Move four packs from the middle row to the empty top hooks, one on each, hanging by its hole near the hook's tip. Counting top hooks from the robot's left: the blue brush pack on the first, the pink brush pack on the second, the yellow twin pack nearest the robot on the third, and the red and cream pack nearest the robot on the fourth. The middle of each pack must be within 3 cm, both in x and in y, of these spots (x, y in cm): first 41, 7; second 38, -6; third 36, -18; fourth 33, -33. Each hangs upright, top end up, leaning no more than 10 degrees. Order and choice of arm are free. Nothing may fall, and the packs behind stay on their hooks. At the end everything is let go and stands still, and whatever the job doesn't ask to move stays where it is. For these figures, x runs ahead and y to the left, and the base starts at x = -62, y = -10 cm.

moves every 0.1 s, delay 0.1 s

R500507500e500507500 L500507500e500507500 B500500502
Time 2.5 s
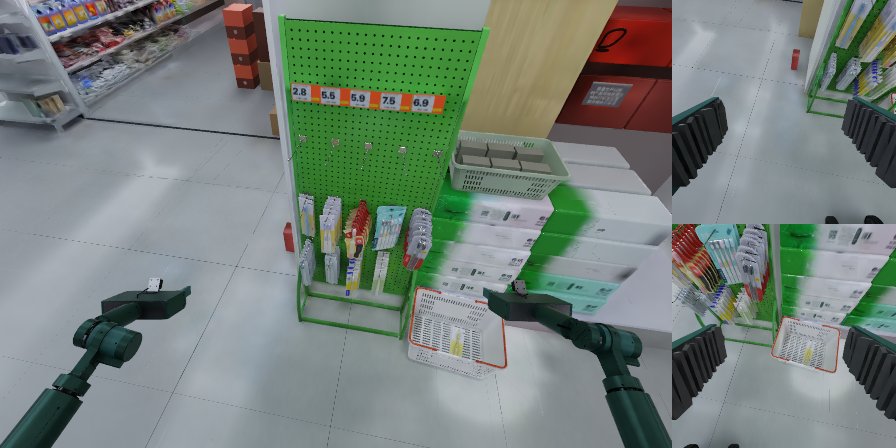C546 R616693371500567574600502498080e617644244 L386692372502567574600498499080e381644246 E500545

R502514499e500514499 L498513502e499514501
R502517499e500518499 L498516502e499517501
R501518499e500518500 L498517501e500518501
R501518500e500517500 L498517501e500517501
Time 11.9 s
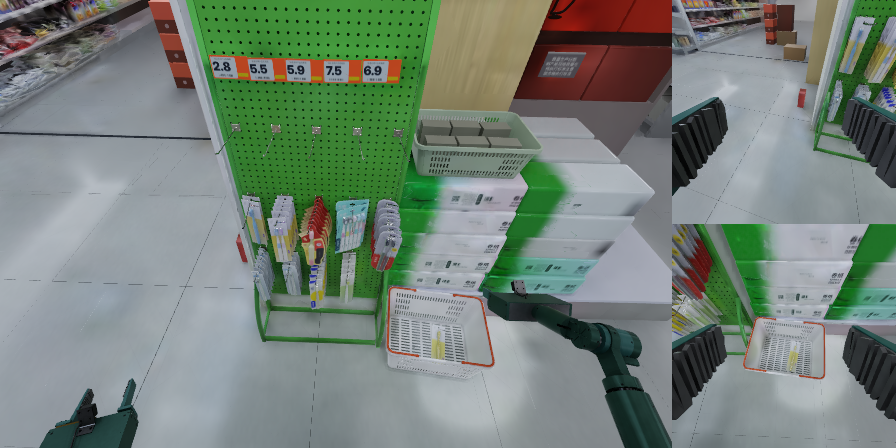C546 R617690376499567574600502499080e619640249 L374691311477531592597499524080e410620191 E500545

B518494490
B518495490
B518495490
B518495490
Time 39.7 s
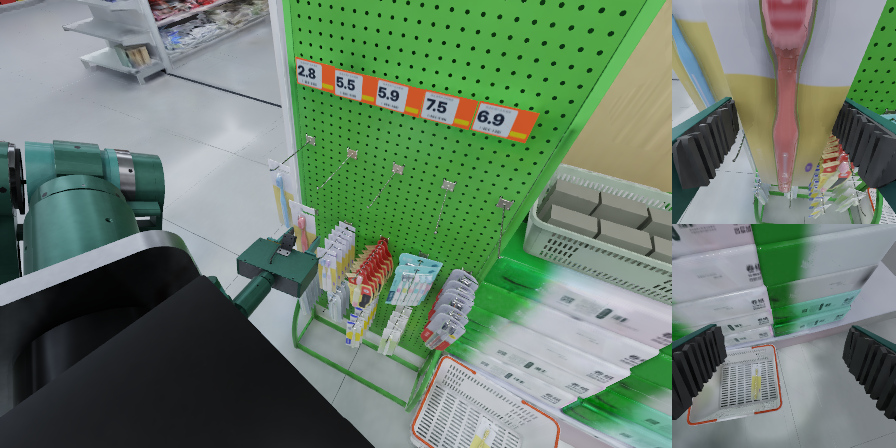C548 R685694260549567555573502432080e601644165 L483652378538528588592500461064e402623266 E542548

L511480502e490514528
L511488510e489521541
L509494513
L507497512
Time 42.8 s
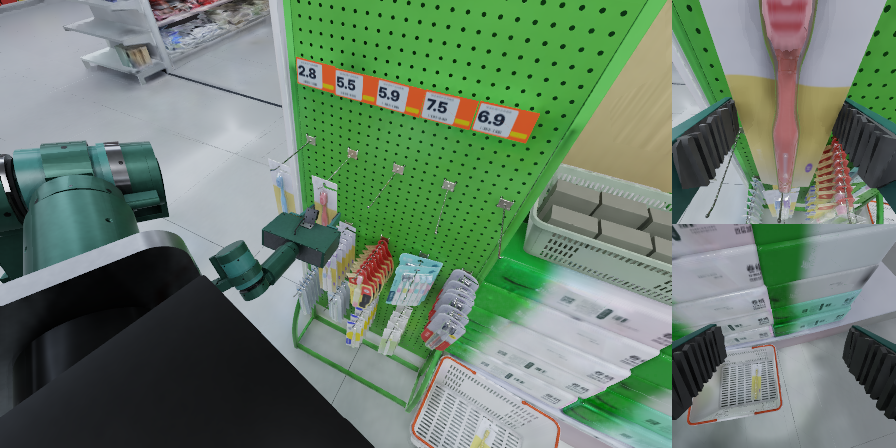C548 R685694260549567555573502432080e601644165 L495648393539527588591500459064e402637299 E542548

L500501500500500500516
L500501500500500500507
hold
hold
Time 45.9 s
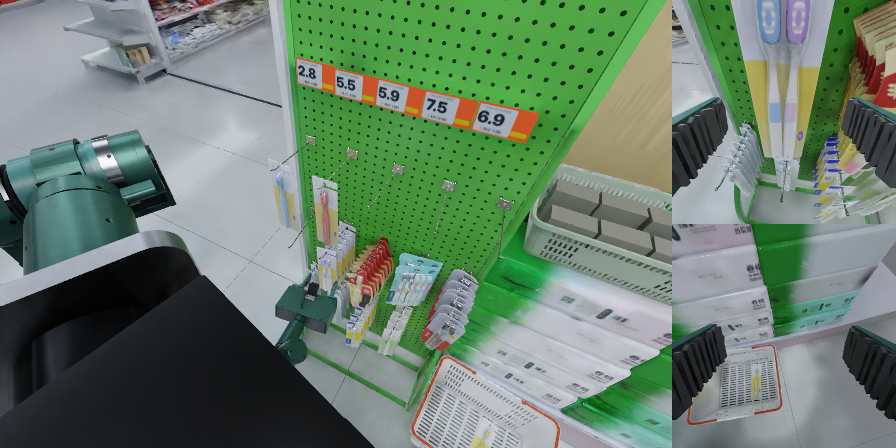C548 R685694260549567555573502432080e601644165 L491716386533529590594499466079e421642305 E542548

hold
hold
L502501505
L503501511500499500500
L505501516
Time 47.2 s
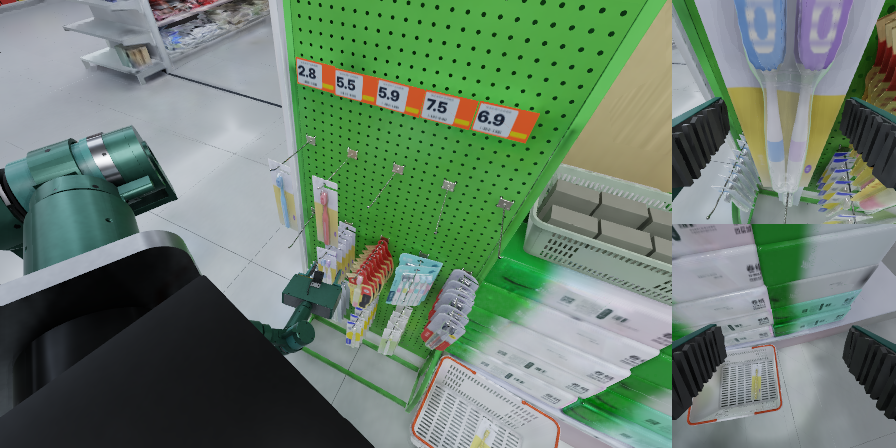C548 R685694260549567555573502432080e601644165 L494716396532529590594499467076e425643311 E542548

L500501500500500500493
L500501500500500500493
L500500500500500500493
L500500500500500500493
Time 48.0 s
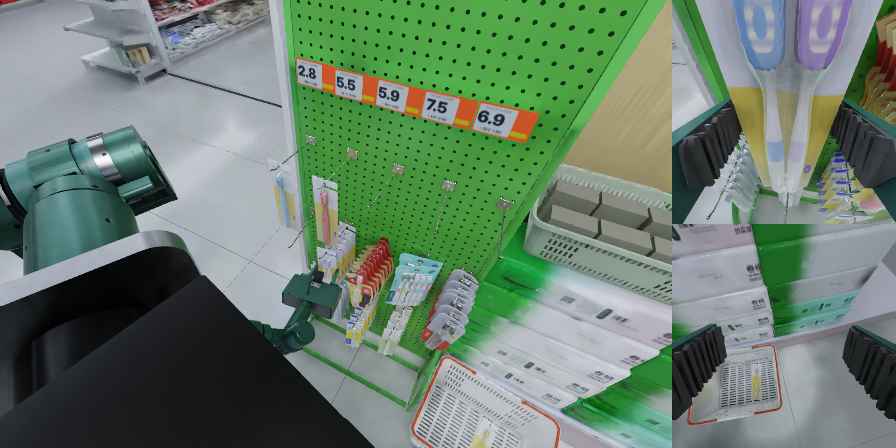C548 R685694260549567555573502432080e601644165 L494716396532529590594500467059e425643311 E542548

L500500500500500500493
L500500500500500500495
L500501500500500500507
hold
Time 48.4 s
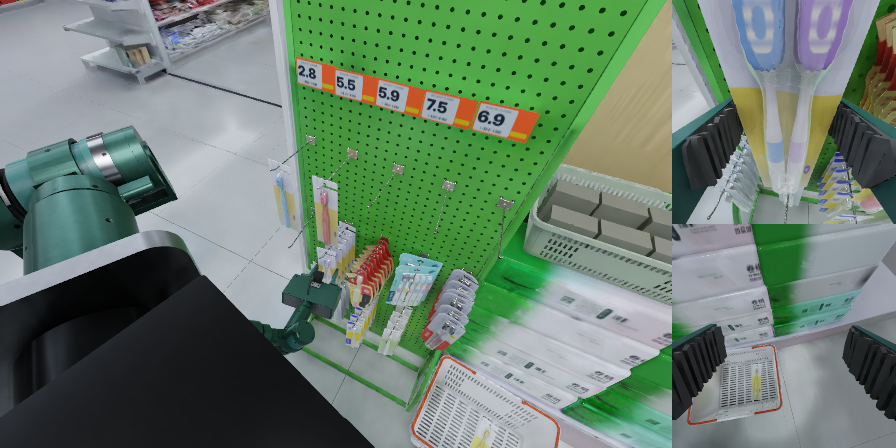C548 R685694260549567555573502432080e601644165 L494716396532529590594500467058e425643311 E542548

hold
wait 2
L498497497
L497494494
L494496489500503500500
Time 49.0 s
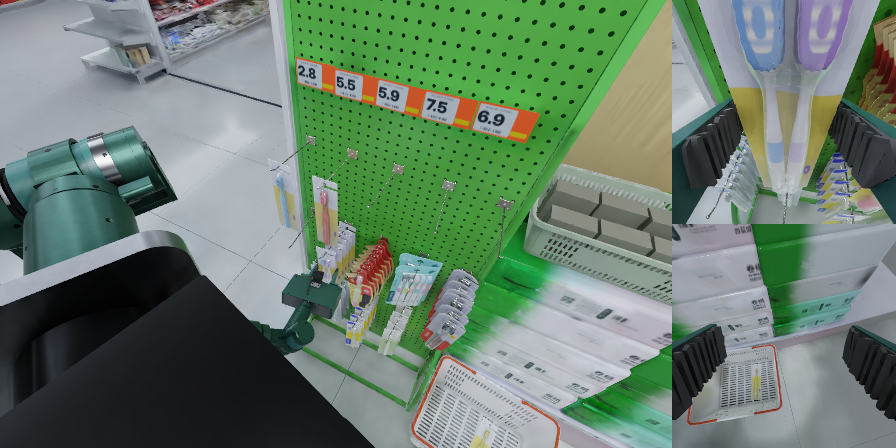C548 R685694260549567555573502432080e601644165 L494715396532529590594499467058e424643310 E542548

L492498485500507500500
L492497487500505501500
L494494491
L495493492
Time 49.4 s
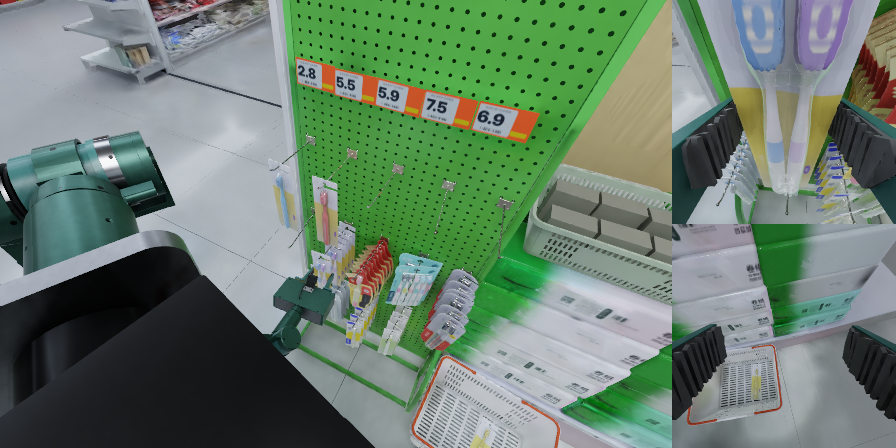C548 R685694260549567555573502432080e601644165 L491713391537529588592499462058e416642307 E542548

L495494492
L492496487
L489498481
L490495478
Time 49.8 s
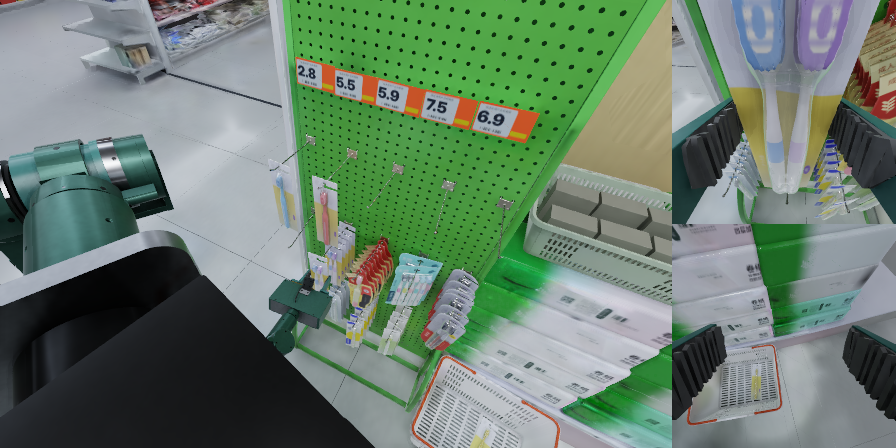C548 R685694260549567555573502432080e601644165 L488711386537529588592499461058e412640304 E542548

L493491478500501500500
L501481483
L509472488500501500500
L516460487500502500500
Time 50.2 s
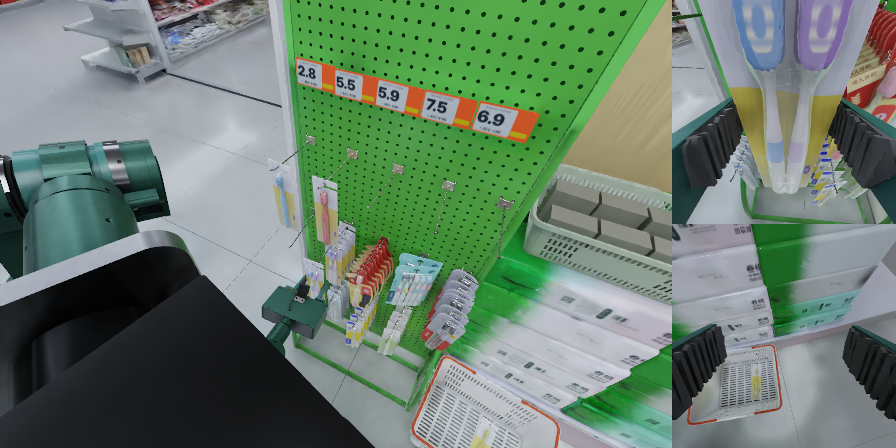C548 R685694260549567555573502432080e601644165 L488704378538529588592500460058e406638297 E542548

L520451486500502500500
L522447486499502500500
L522445486499502500500
L522445485500502499500
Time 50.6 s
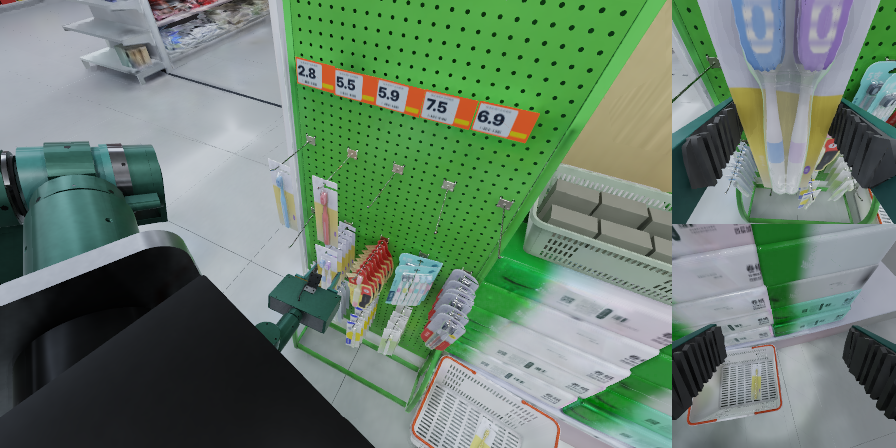C548 R685694260549567555573502432080e601644165 L497681372541529587590501457058e404634287 E542548

L523445485500502499500
L523447485499502499500e507501497
L522448486499502499500e509505505
L518457490
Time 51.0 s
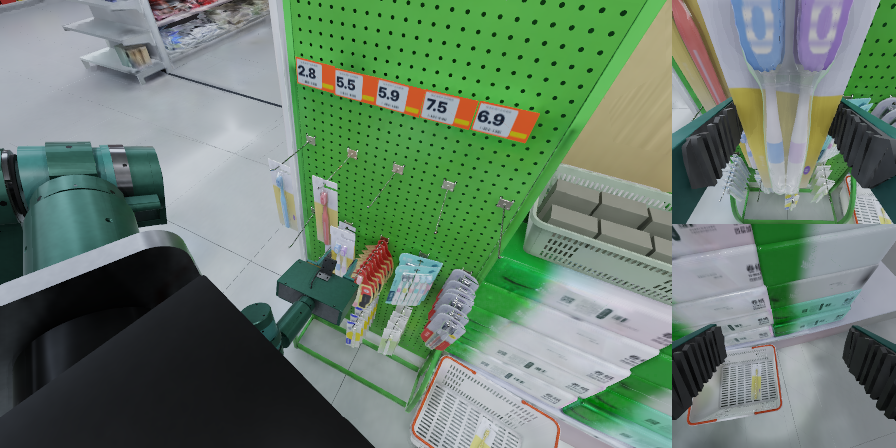C548 R685694260549567555573502432080e601644165 L506657366544529585589500454058e407633282 E542548

L514467493500501500500
L512479502e511510518
L511487510e510514531
L509493512
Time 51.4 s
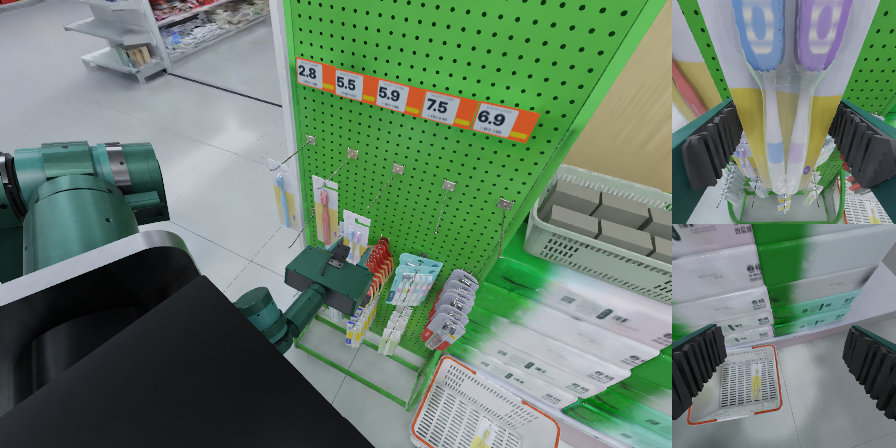C548 R685694260549567555573502432080e601644165 L513645365545529584588500453058e412636285 E542548

L508496512
L505499509e504507521
L504500507e501506523
L503500504
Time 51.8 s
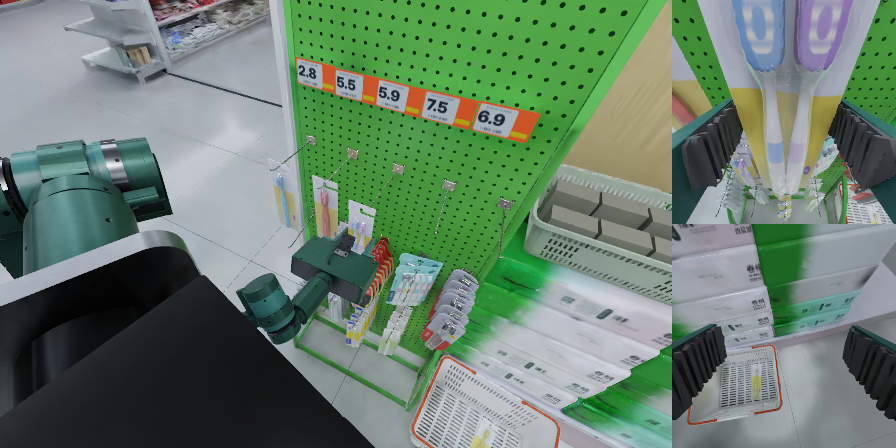C548 R685694260549567555573502432080e601644165 L515643369545529585588501453058e415639293 E542548

hold
hold
hold
L503499503501501500500
L505499506501502499500
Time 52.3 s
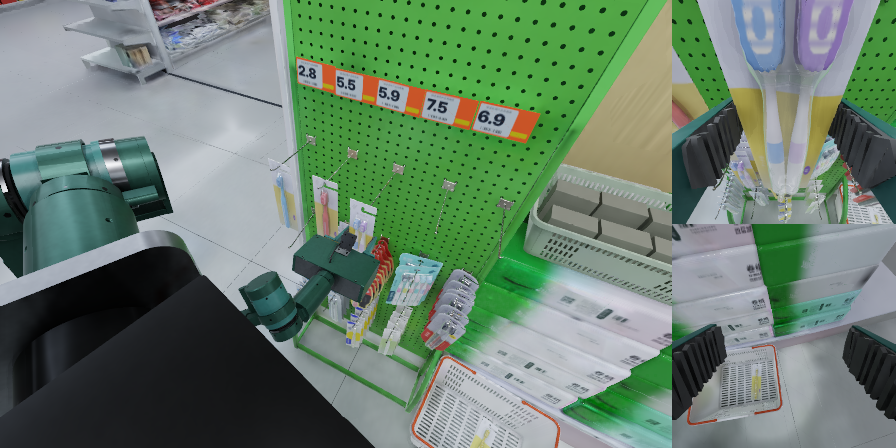C548 R685694260549567555573502432080e601644165 L516643370545529584588501453058e416640296 E542548

L505499506
L504500506e503504516
L504501506e503504517
L503501506
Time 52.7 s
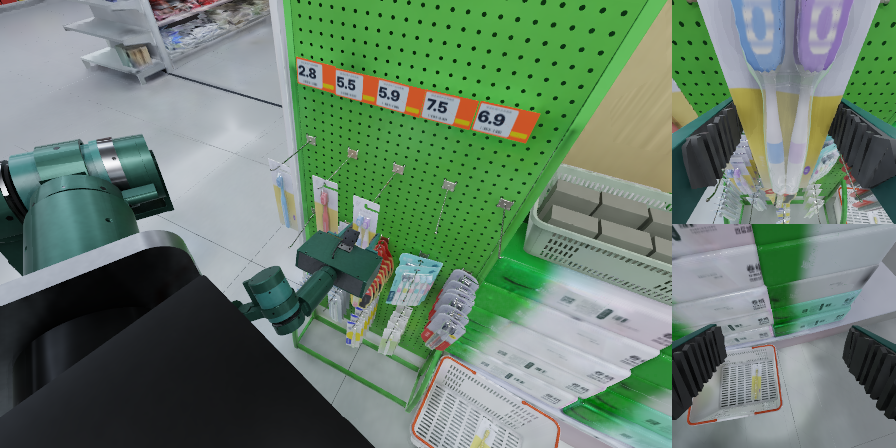C548 R685694260549567555573502432080e601644165 L518643373547528584587500451058e417641301 E542548

L503502505
L503503505
L502502503
hold
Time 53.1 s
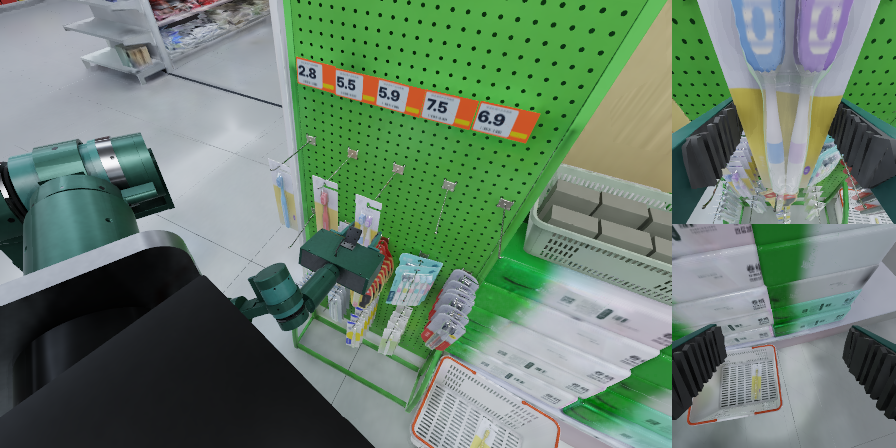C548 R685694260549567555573502432080e601644165 L519644374547528584587500451058e418642303 E542548

hold
hold
L501502502
L503504503
L504503505
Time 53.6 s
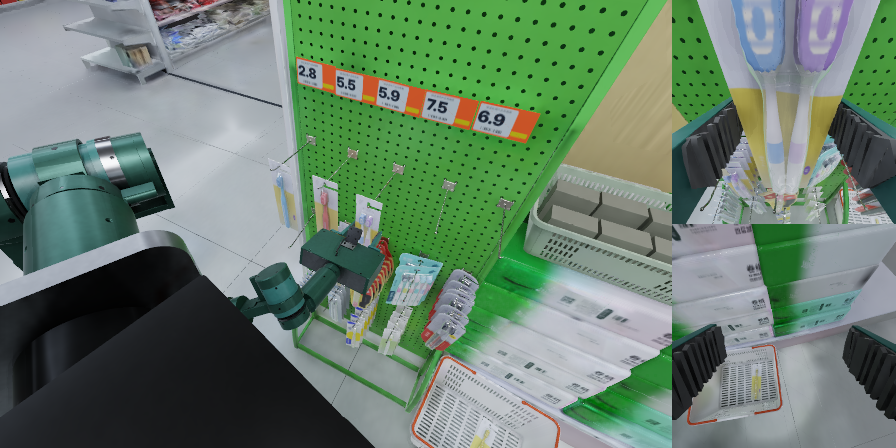C548 R685694260549567555573502432080e601644165 L519644375547528584587500451058e418642304 E542548

L505502506
L505503507
L505503507
L504503505
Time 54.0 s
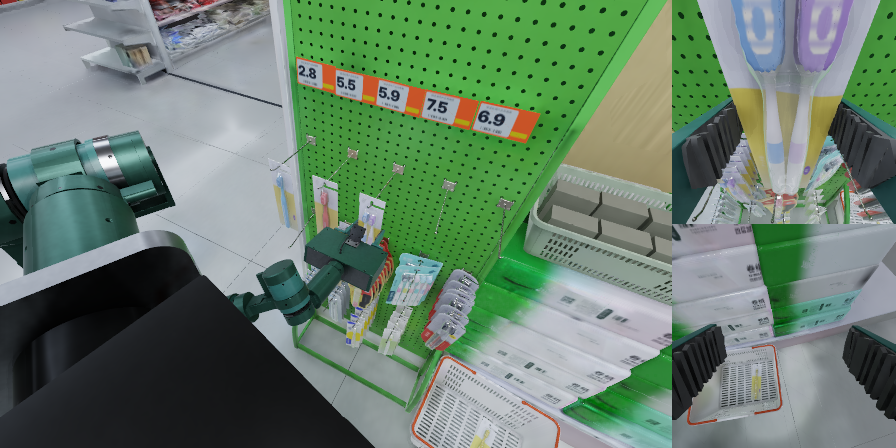C548 R685694260549567555573502432080e601644165 L521646378547528584587500451058e420642306 E542548

L503504504e502501509
L501503502500500501518e500501508
L500501500501500501518
L500501500500500500509
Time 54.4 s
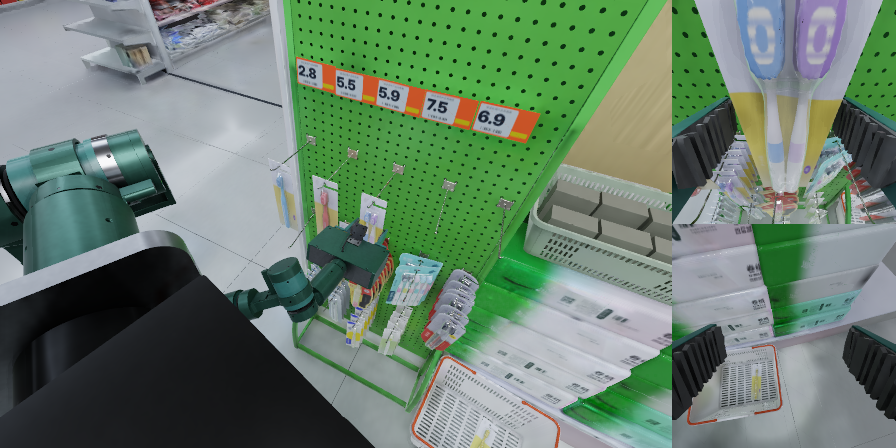C548 R685694260549567555573502432080e601644165 L522647379546528584587500451071e421643309 E542548

hold
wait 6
L497500495
L495501490
L489502479
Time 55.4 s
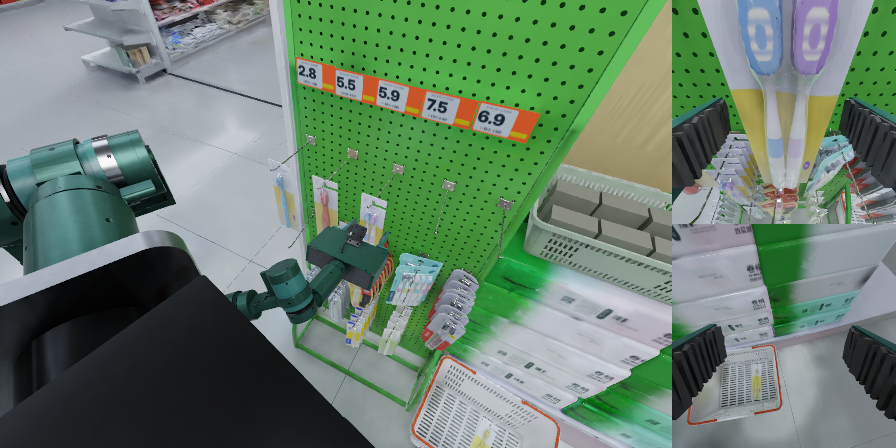C548 R685694260549567555573502432080e601644165 L522647378547528584587501451076e419642307 E542548

L484502470
L484509471
L485513474
L489523483500499501500
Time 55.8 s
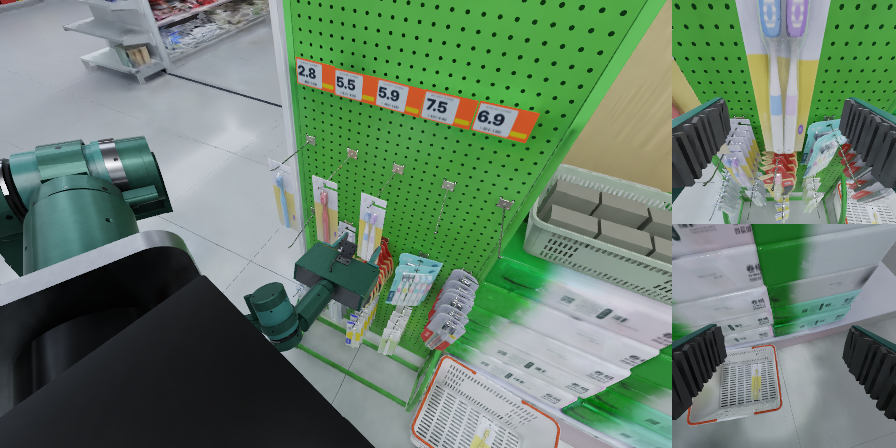C548 R685694260549567555573502432080e601644165 L516649367547528584587500451076e413640300 E542548

L493531491499498502500
L495543496499497502495
L497553500499497502495
L498557502499497502493e511505508
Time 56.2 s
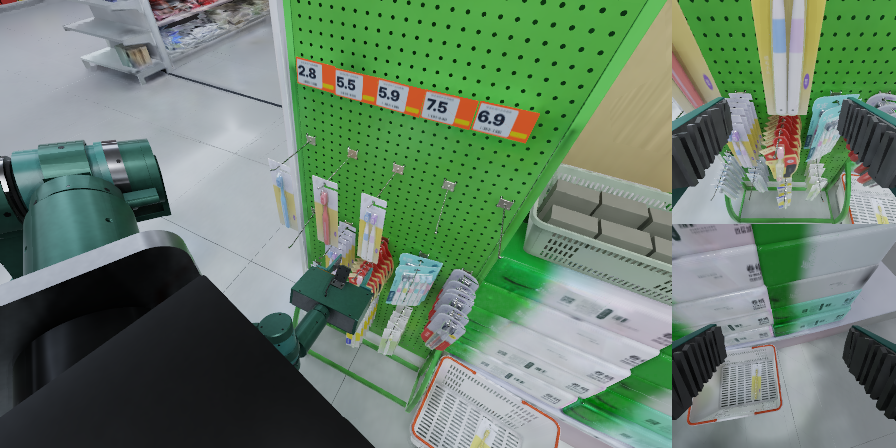C548 R685694260549567555573502432080e601644165 L513665362543531585589501455072e411639297 E542548

L498559502499497502493
L498559502500497503493
L499557502499497502493
L500547503499498502493
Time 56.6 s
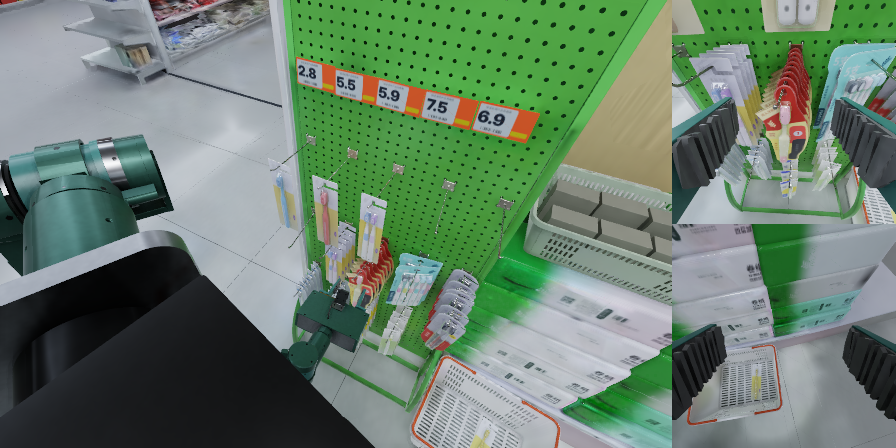C548 R685694260549567555573502432080e601644165 L511692363538533586591503459062e418641300 E542548

L500538504500498502493
L505525511500498501493
L508515518500499500493
L507507516500500500493
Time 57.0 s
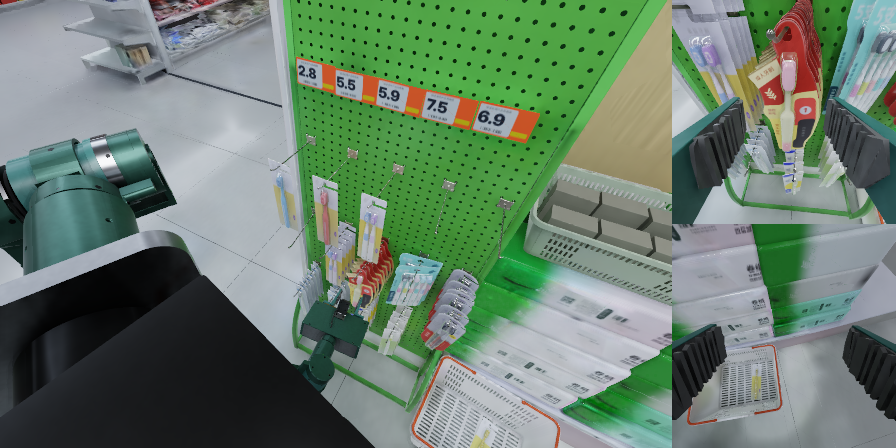C548 R685694260549567555573502432080e601644165 L512706366535535587592505462052e427642303 E542548

L506502512500500500493
L503500507500500500493
L501500502500500500493
L500501500500500500494
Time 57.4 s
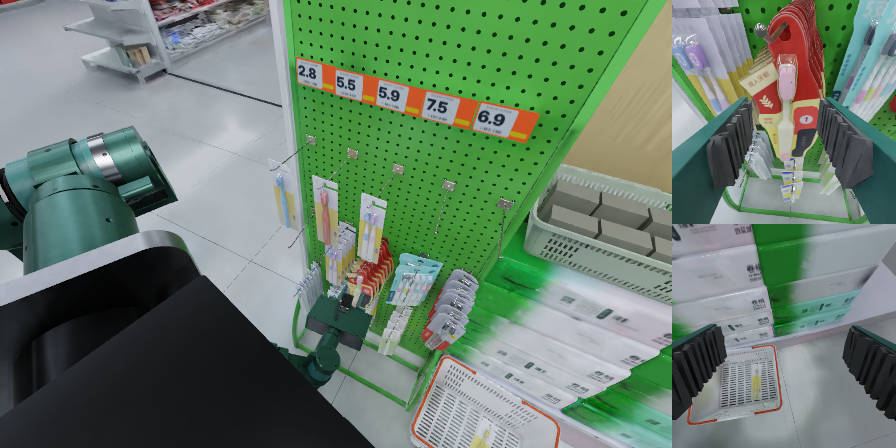C548 R685694260549567555573502432080e601644165 L515707371535535587592505462042e430643306 E542548

hold
hold
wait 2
L502502505
L504505510
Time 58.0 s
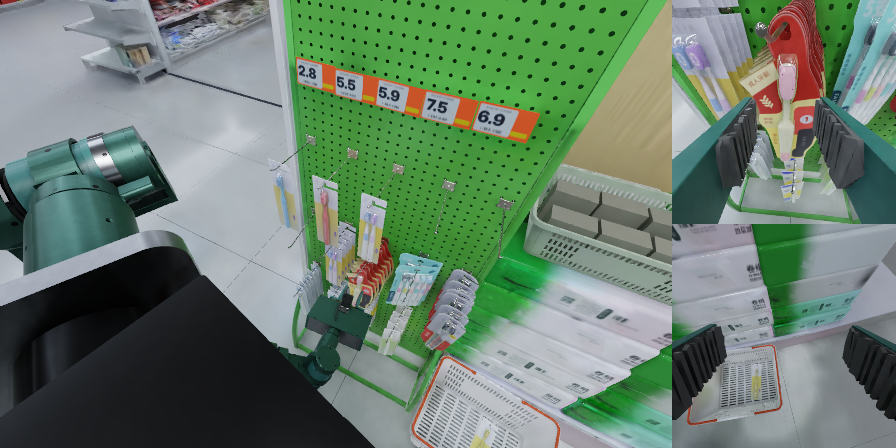C548 R685694260549567555573502432080e601644165 L515707371535535587592505461038e431643306 E542548

L507504514
L509503517
L507502515
L505500513
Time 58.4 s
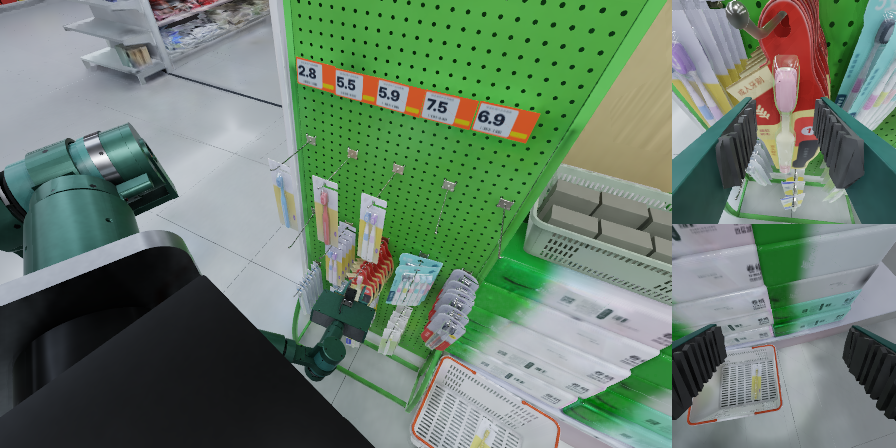C548 R685694260549567555573502432080e601644165 L517709377535535587592505461038e434643309 E542548

L503500507
hold
L500500500500499499495
L500500500500499499495
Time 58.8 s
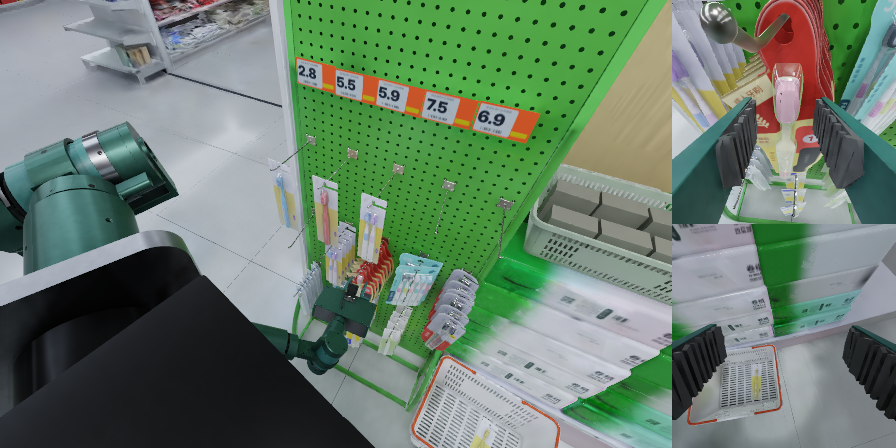C548 R685694260549567555573502432080e601644165 L518709379535535587592505462037e435643311 E542548

L500500500500500500493
L500500500500500500493
L500501500500500500493
L500500500500500500493
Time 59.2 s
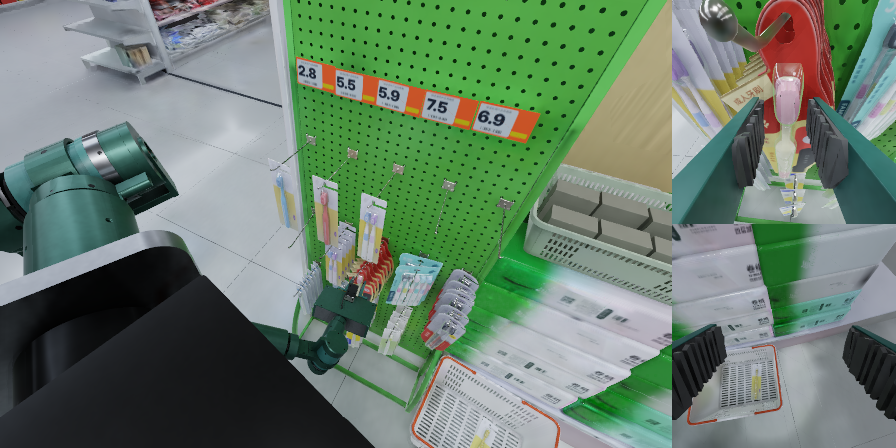C548 R685694260549567555573502432080e601644165 L518709380535534587592504462027e435643311 E542548

L500500500500500500493
L500501500500500500493
L500500500500500500493
L500500499500500500493
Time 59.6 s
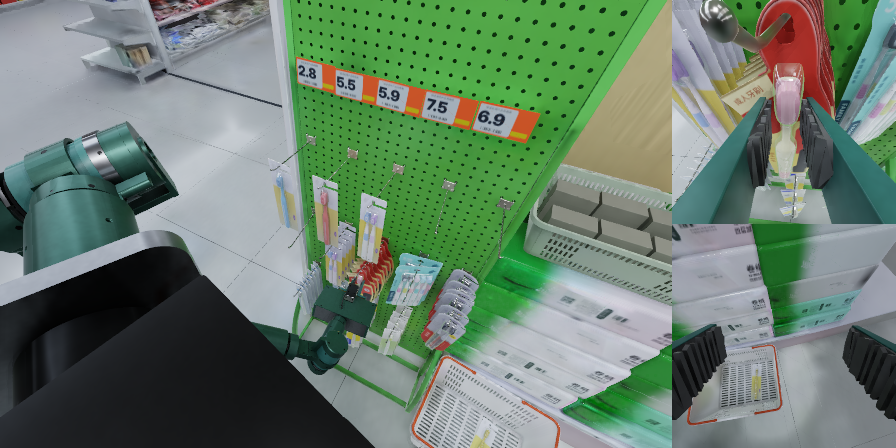C548 R685694260549567555573502432080e601644165 L518709380535534587592504462019e435643311 E542548

L500501500500500500493
L500500500500500500495
L500500500500500500495
L500501500500500500507
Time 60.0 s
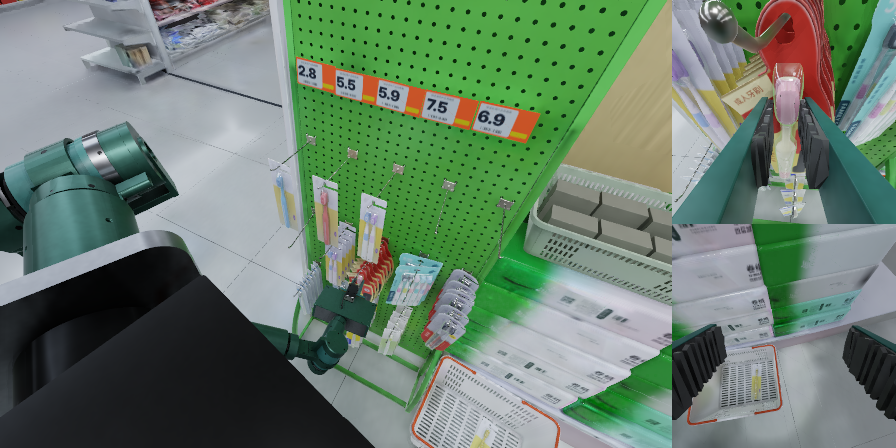C548 R685694260549567555573502432080e601644165 L518709380535534587592504462017e435643311 E542548

hold
hold
hold
L497498497
L494497494
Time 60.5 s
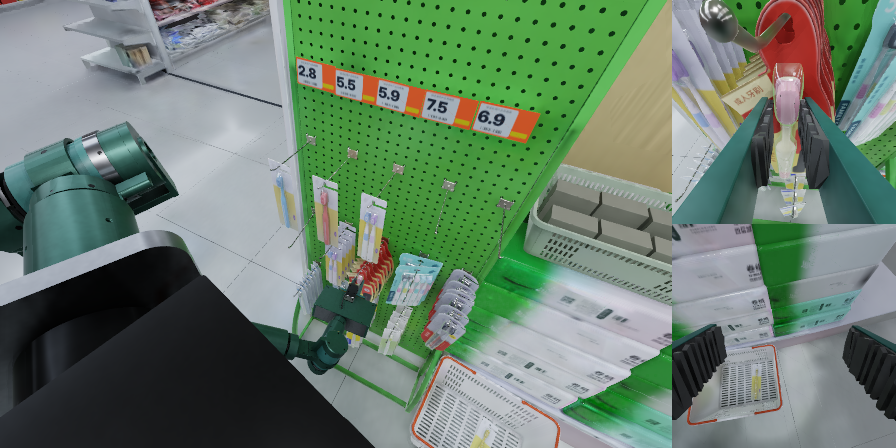C548 R685694260549567555573502432080e601644165 L518709379535534587592504462017e434643311 E542548

L492499491500506500500
L490501490500511500500
L489502491500509501500
L491500491500507501500
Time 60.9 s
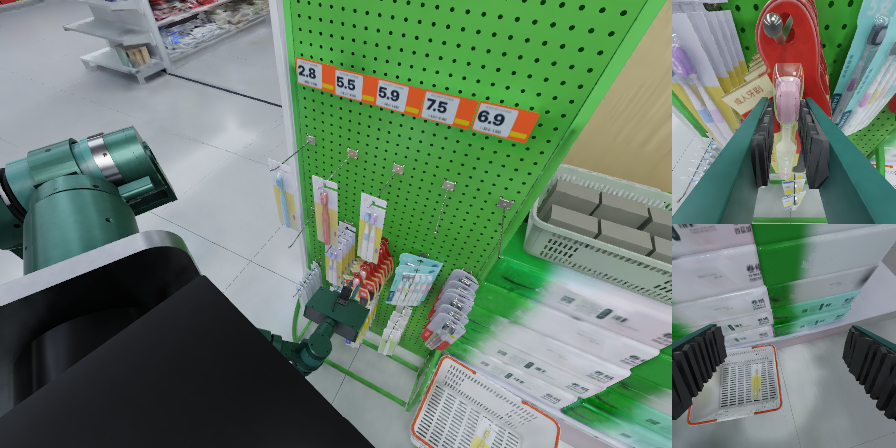C548 R685694260549567555573502432080e601644165 L515708376542535584588504454017e425643311 E542548

L493497491500504500500
L493496492
L492497488
L490499483
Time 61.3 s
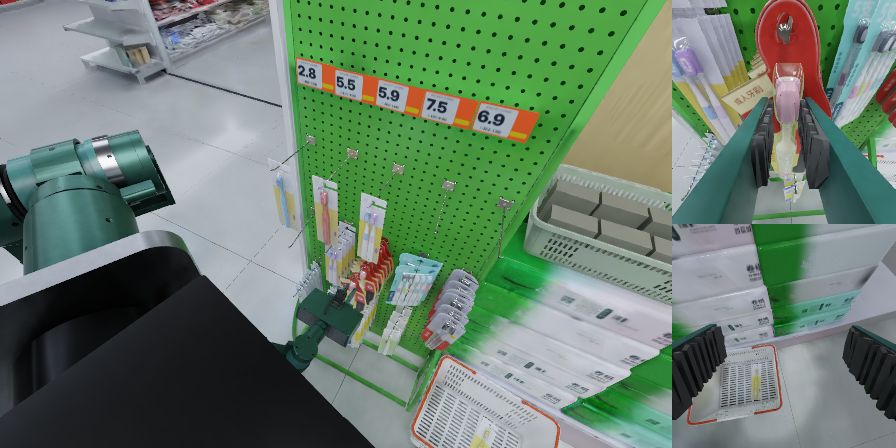C548 R685694260549567555573502432080e601644165 L512707372547535581586504449017e418642310 E542548

L490497479
L491494476
L500485480499499500500
L508477485
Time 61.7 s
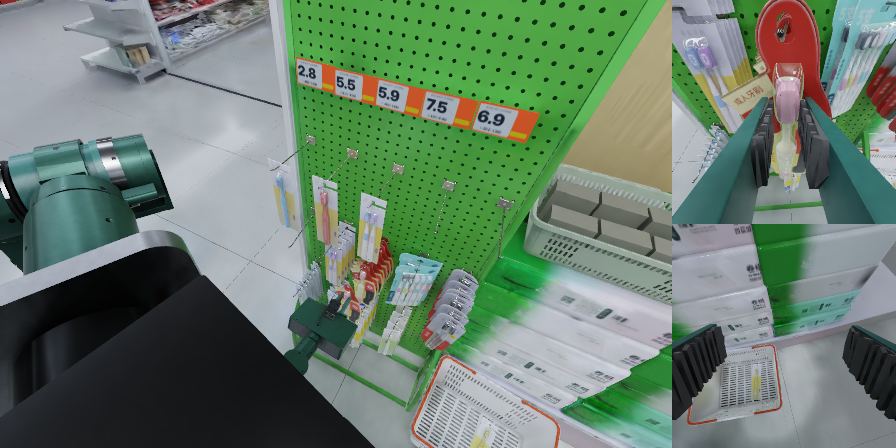C548 R685694260549567555573502432080e601644165 L508704363546535581586504449017e415641305 E542548

L517464486499498500500
L522455486500497500500
L526450484499497499500
L527448483499497500500
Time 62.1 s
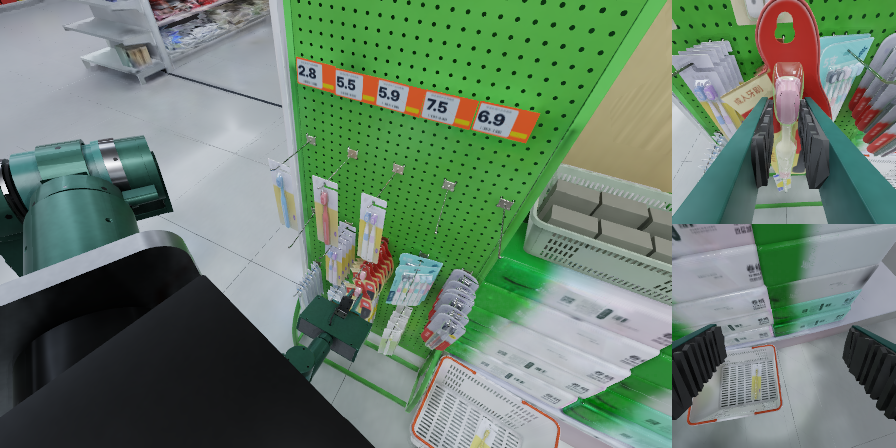C548 R685694260549567555573502432080e601644165 L516687357544535583587505452017e417640297 E542548

L528446483499497500500
L528446483499497499500
L528446482499497499500
L529446482499497499500e543498492
